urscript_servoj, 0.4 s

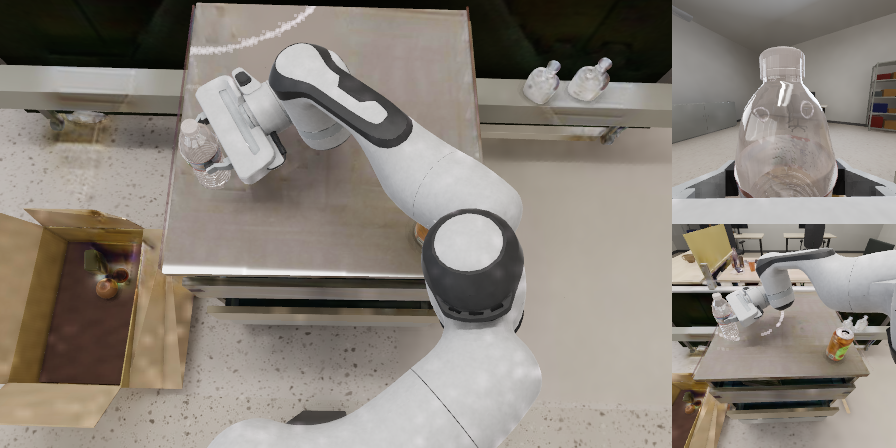R joints -51 86 67 -96 -1 107 -66, 542 205 118, -49 85 -17, 87 50 0, 65. Camera 146 -36 901, 31 0 -95, 1 -100 0
servoj([-0.8829, 1.4932, 1.1627, -1.6818, -0.0258, 1.8712, -1.1603])
rq_move(43)

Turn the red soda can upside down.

servoj([-0.8830, 1.4968, 1.1640, -1.6780, -0.0331, 1.8692, -1.1585])
rq_move(0)
